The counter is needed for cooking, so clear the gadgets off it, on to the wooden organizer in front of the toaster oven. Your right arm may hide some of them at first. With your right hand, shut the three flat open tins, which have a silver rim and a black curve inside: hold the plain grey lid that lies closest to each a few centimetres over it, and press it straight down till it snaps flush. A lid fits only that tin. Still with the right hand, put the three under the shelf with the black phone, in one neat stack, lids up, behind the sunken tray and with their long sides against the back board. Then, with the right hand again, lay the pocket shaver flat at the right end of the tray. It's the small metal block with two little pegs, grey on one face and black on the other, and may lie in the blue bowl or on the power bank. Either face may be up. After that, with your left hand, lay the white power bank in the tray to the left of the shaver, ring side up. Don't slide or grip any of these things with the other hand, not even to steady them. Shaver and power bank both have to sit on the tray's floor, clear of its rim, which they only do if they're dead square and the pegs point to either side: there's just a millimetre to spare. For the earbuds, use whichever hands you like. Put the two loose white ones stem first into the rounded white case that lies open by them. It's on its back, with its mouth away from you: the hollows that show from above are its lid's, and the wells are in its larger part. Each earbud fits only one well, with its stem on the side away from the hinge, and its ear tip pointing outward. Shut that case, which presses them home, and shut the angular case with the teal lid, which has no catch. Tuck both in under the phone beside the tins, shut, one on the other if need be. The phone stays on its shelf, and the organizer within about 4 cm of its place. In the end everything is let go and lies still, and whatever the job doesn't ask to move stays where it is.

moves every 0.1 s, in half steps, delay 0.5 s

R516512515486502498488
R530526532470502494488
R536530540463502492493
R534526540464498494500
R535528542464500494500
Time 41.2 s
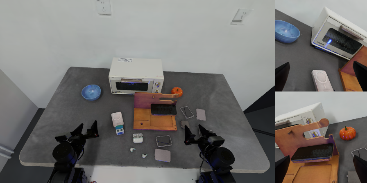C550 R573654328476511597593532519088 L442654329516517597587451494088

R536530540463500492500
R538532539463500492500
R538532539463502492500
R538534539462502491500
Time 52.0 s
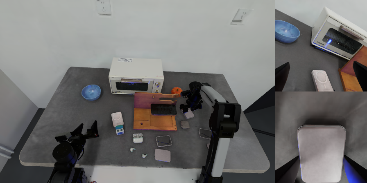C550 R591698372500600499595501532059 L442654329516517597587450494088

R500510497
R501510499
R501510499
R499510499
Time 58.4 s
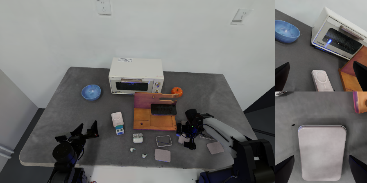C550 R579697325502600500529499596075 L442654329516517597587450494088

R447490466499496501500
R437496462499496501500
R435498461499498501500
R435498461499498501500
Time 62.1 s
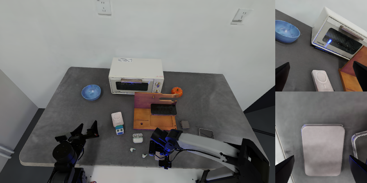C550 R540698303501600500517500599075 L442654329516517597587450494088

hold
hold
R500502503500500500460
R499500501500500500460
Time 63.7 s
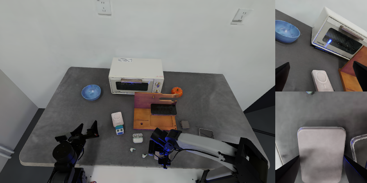C550 R540697304499600501517499599059 L442654329516517597587450494088

R517492555499472499490
R509494531499480499490
R506496522499484499490
R508496524499484499490
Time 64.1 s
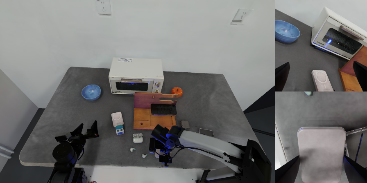C550 R541691307500600501514499599059 L442654329516517597587450494088

R508496527499486499490
R508496521499488499490
R506496514499490499490
R505496513499492499490
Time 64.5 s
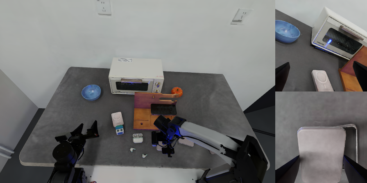C550 R542690315500600501501499600059 L442654329516517597587450494088

R505498513499492499490
R505498513499494499490
R506498508499494499490
R504498507
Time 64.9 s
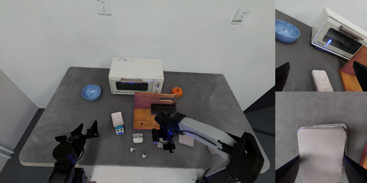C550 R543689320500600501494499600059 L442654329516517597587450494088

R504498504
hold
hold
hold
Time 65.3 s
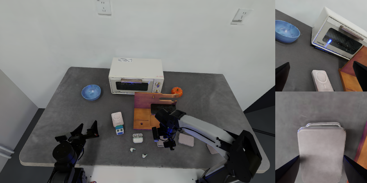C550 R544689322500600501490499599059 L442654329516517597587450494088

hold
hold
hold
hold
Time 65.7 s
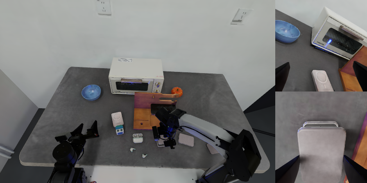C550 R544689323501600500489500599059 L442654329516517597587450494088

R500516500500496500490
R499532501
R499526501
R497522503
R497522503
R497524503
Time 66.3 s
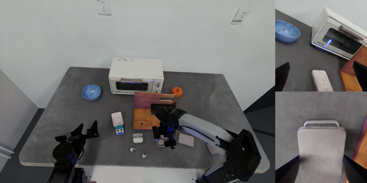C550 R545689322501600500488501599059 L442654329516517597587450494088

R497516503
R497514503
R499516501
R499514501
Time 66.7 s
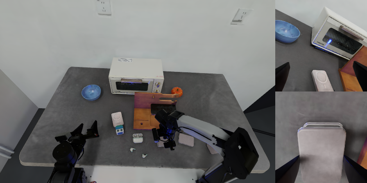C550 R545695322502600499487501599059 L442654329516517597587450494088

R499514501
R500518500
R500514500
R500510500
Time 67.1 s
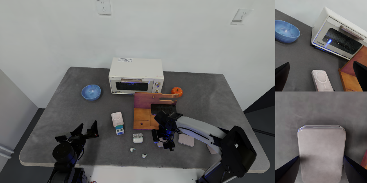C550 R544697323501600500487501599059 L442654329516517597587450494088

R500510500
R500510500
R500510500
R500510500
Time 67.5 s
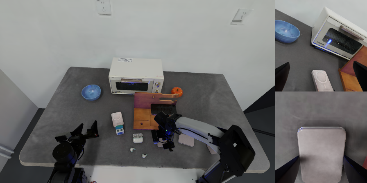C550 R544699323501600500487500599059 L442654329516517597587450494088

R500510500
R500510500
R500510500
R500510500
R500510500
R500510500
R500510500
R500510500
R500496500
R500482500
R501470499
R501462499
R510464498500504500490
R520466497500506500490
R545474499500516500490
R567484503500524500490
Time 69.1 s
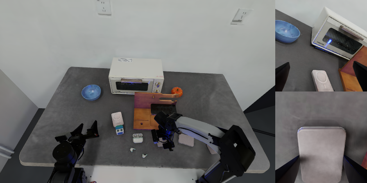C550 R544696323501600500487500599059 L442654329516517597587450494088

R574492501499526499490
R572492503499526499490
R572490503500526500490
R568492501500524500490
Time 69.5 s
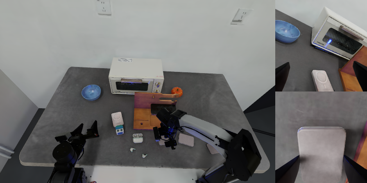C550 R548690323500600501491499600059 L442654329516517597587450494088

R542496499500514500490
R532496498500512500490
R533496501500512500490
R533496501500512500490
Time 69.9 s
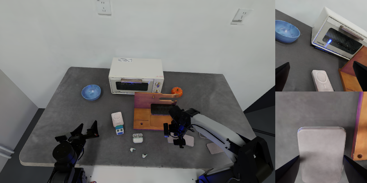C550 R563688324501600500510500599059 L442654329516517597587450494088

R525496499499510501490
R518496498499506501490
R516498498501506501490
R513496501
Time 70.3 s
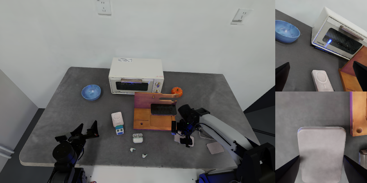C550 R571687325501600500520499598059 L442654329516517597587450494088

R513498501501506501490
R513498501
R510498501500504503490
R507498501
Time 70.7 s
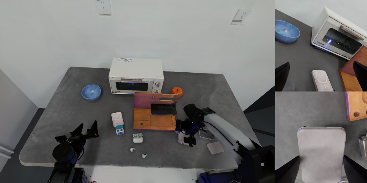C550 R575687325502600500526500597059 L442654329516517597587450494088

hold
hold
R496498499
R496498499
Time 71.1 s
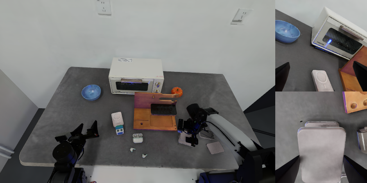C550 R578686325502600500529500596059 L442654329516517597587450494088

hold
hold
hold
hold
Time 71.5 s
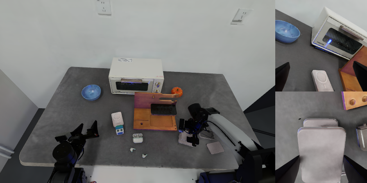C550 R579686325501600500529500596059 L442654329516517597587450494088

R500514500
R499526499
R497530500
R499526504
R499522504
R499518504501500499490
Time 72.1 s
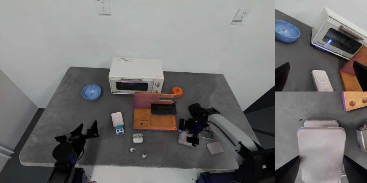C550 R578687325501600500529500596059 L442654329516517597587450494088

R499514504
R500514503
R501516501
R501516501
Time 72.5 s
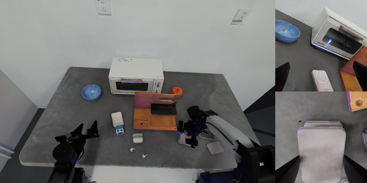C550 R578692324501600499529501596059 L442654329516517597587450494088

R501510501
R501506501
hold
hold
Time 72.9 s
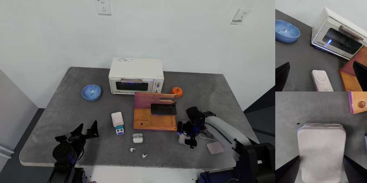C550 R578694324501600499529501596059 L442654329516517597587450494088

R501502501501502499518
R501502501501502499518
R501502501500500497515
hold
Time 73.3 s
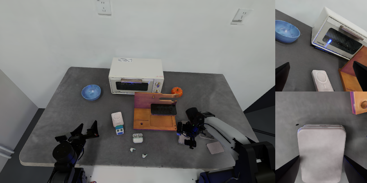C550 R578695324501600499529500596059 L442654329516517597587450494088

hold
hold
hold
R511470497500498500500
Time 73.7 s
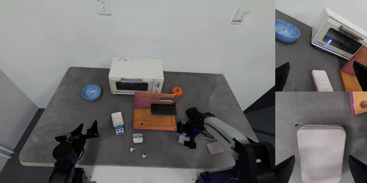C550 R578695324501600500529500596075 L442654329516517597587450494088

R524440492500494500500
R549452483499484501500
R567484473496474499500
R563502472494472500500
R562502476497470500500
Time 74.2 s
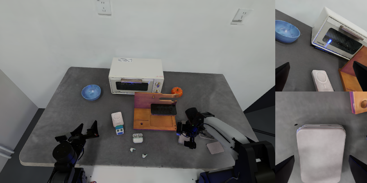C550 R578694325502600500529499596075 L442654329516517597587450494088

R567502476499468501500
R562502479499470501500
R559502479499470501500
R559502479499470501500
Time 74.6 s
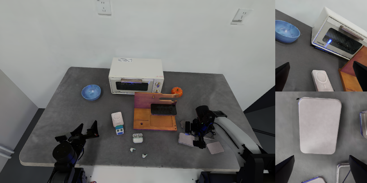C550 R589688322502600501520499598075 L442654329516517597587450494088

R558502480499472501500
R534500488500478503500
R527500492500482503500
R527500492500484503500
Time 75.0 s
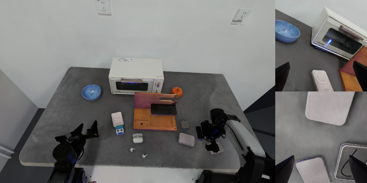C550 R602688318503600500505500600075 L442654329516517597587450494088

R528502491499486501500
R521500492500486503500
R517500494500488503500
R514500494500490503500
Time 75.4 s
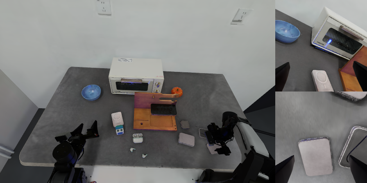C550 R611688316502600500492500600075 L442654329516517597587450494088

R511502494499492501500
R511500494499492501500
R513500495499492501500
R510500496499494501500
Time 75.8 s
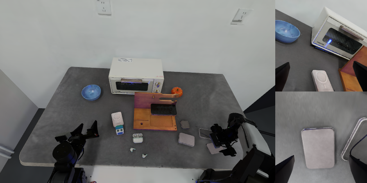C550 R616688314502600500486500599075 L442654329516517597587450494088

R503502494
R498502496
hold
R498500496
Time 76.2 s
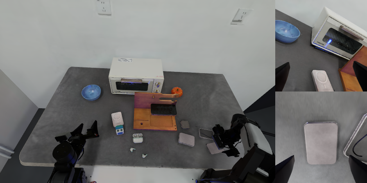C550 R619688314502600500482501598075 L442654329516517597587450494088

R498500496
R497502497
R497502497
hold
